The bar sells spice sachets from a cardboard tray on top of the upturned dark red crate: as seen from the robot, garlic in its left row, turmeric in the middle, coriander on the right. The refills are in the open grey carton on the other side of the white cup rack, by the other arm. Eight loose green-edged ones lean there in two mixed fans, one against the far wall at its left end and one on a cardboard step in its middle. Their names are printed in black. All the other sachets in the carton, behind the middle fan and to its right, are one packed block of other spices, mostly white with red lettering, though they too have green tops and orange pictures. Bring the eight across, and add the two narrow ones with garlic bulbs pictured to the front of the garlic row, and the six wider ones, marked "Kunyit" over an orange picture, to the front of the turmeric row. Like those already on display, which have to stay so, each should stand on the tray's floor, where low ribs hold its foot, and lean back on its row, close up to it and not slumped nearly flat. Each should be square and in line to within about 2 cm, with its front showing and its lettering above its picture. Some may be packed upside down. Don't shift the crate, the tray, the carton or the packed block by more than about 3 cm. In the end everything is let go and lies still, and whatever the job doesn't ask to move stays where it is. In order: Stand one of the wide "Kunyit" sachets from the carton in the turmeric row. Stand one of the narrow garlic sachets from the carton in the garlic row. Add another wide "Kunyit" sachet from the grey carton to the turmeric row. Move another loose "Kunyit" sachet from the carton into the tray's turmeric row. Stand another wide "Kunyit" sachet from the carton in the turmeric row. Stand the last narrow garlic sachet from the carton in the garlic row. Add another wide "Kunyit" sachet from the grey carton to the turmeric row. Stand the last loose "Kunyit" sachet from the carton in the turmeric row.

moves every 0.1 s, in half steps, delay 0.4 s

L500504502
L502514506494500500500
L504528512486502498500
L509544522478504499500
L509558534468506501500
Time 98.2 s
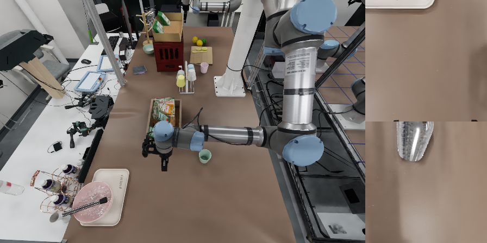C556 R505707736496600508508492599088 L478705322493600501500499600088

L509570546462506505500
L510576560456508511500
L506578576455510519500
L505574596455512527500
L504568618459516535500
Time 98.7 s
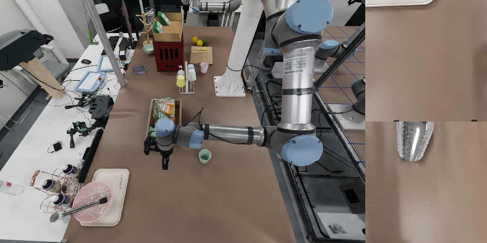C556 R505707736496600508508492599088 L479710324493599492501508600088

L505558642465518545500
L507546666476520553500
L514532688488520558500
L523516705500520562500
L533500719512518564500
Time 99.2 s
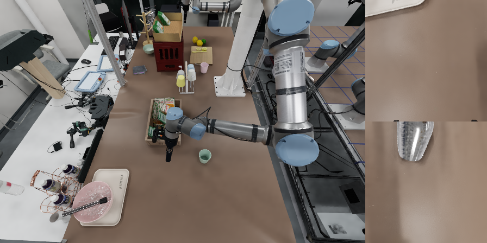C556 R505707736496600508508492599088 L480723338480593468504533594088

L545486727524518563500
L557470726534516561500
L567458720542514555500
L573448706548512549500
L574442688551508542500
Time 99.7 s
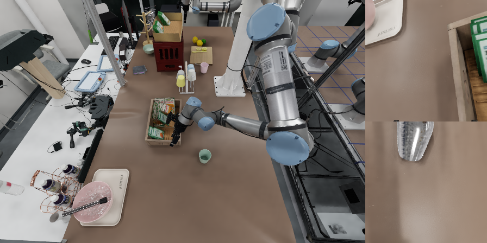C556 R505707736496600508508492599088 L483727367450580468503538592088

L573442664549506534500
L566444636545504529500
L555452606539502521500
L542462577528502515500
L528474547520500509500
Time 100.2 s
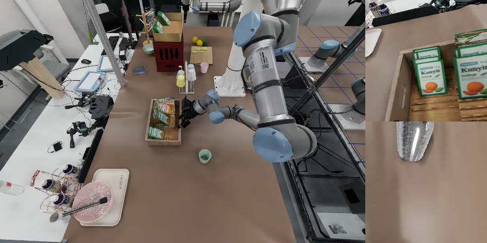C556 R505707736496600508508492599088 L491721396429570487501520598088

L515484528512500506500
L508490514506500502500
L504494506
L502496504
hold
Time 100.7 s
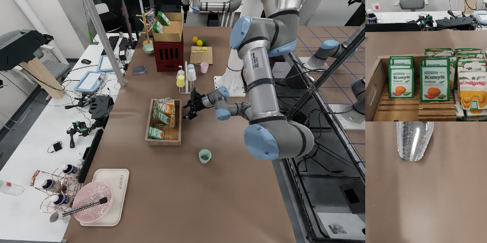C556 R505707736496600508508492599088 L499715411422563500501502600088

hold
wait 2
R500492500500500500460 L490508500
R500482500500500500460 L480514501
R500474500500500500460 L470522501
R498466500 L464526501
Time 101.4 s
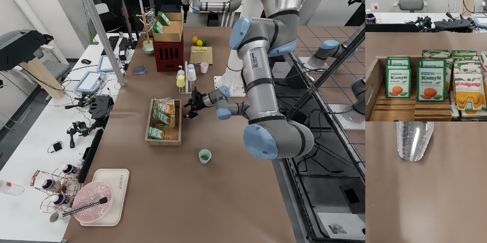C556 R505707736496600508508492599088 L500714413422562501501500600088

R498464498500500500460 L462528501
R498462498500500500464 L460528501500500498500
R498462498500500500476 L460528501
R498468498500500500476 L464524501
R498468498500500500485 L464526501
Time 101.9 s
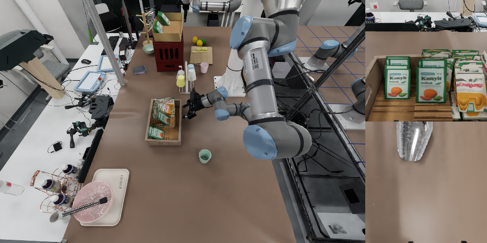C556 R506704736496600508508492599048 L497717413422563501501500600088

R498468498 L464526503500502498500
R498466498 L462528503
R498464500 L460528503
R498462500 L460528501
R498462500 L458528501500500498500
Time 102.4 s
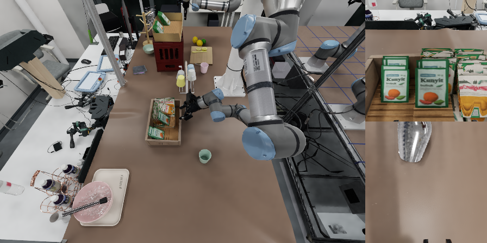C556 R506699736497600508508492599024 L492720413423563501501500600088

R498460498 L458530501
R498466498 L464524501
R498466498 L464526501
R498466498 L464526501500500498500
R498466500 L462526501
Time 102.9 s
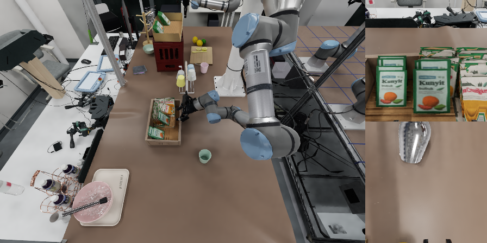C556 R506694736497600508509492599024 L486724413423564501502500600088

R498464500 L460528501
R498462500 L458528503500500498500
R498462500 L458528503
R498462500 L458528503
R498466500 L464524501502500498500
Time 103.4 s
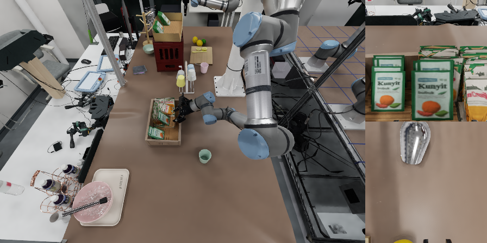C556 R506689736497600508509492599024 L480729413424565501502500600088

R498464500 L468522501
R498464500 L472522501
R498462498 L474520501
R498462498 L476518501
R498464498 L478516501
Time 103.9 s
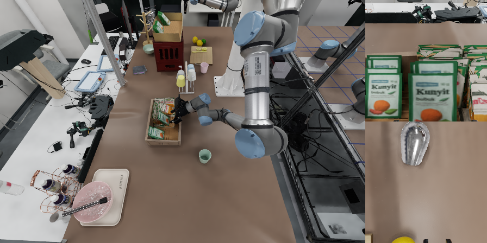C556 R506684736497600508509492599024 L475733414425566501502500600088

R498466500 L480516501
R498468500 L482514501
R498470500 L484512501
R498474500 L484510501
R498476500 L486510500
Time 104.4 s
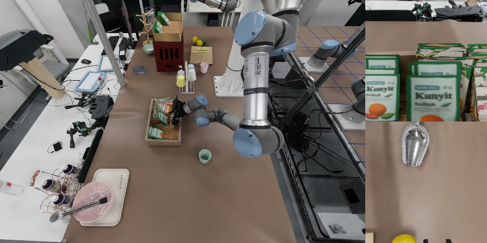C556 R506679736497600508509492599024 L471736414425566502502500600088

R498478500 L486508500
R498480500 L488508500
R498482500 L488508500
R498484500 L490506500
R498486500 L492504500
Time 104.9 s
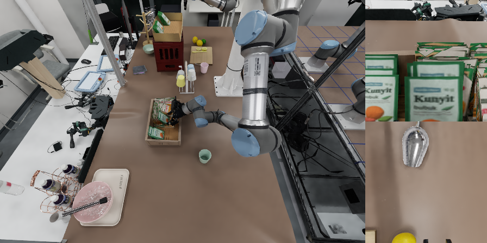C556 R506675736497600508509492599024 L469738414425566502502500600088

R500488498 L492504500
R500488498 L494504498
R500488498 L494504498
R498488500 L494504498
R498488500 L494502500
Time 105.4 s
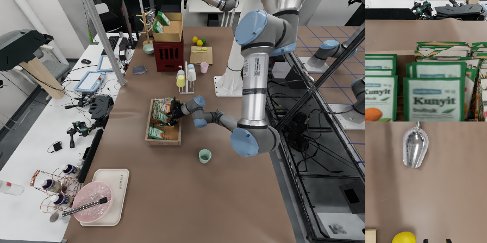C556 R505673736497600508509492599024 L468739414425566502502500600088

R498488500 L494502500
R498490500 L496502500
R498490500 L496502500
R498490500 L496502500
R498490500 L496504500
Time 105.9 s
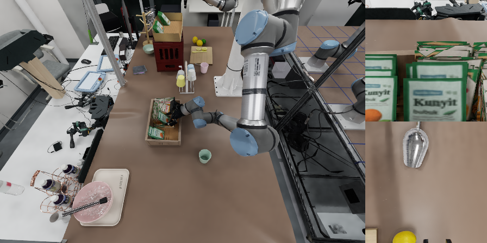C556 R506671736497600508509492599024 L467739414425566502502500600088

R498488500 L494504500
R498490500 L496504500
R498492500 L496502500
R498494500
R498494498
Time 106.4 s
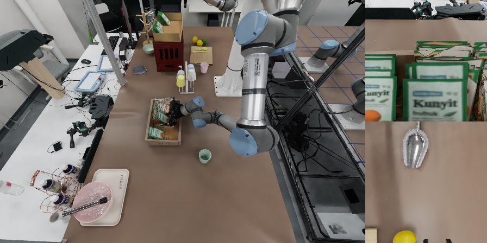C556 R506670736497600508509492599024 L467740414425566502502500600088

R500496498
hold
hold
hold
hold
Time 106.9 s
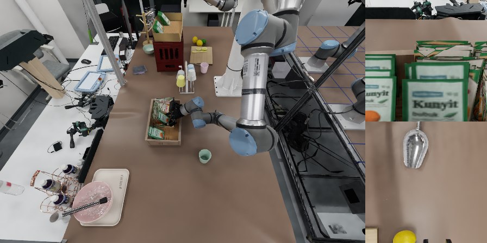C556 R505669736497600508508492599024 L466740414425566502502500600088

L502498500
L504496500
L504496500498500500461
L504496500498500500461
L504498498498500500461
hold
L502500500500500500472
L502502500500500500474
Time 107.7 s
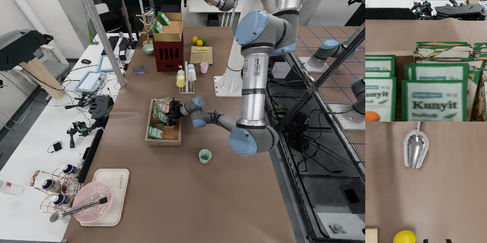C556 R505669736497600508508492599024 L466740414425566502502500600088

R498492500 L508490500500500500474
R498482500 L514480500500500500474
R500472500 L520470499
R498474500 L518474499
R498468500 L516468499
R498462500 L512466500
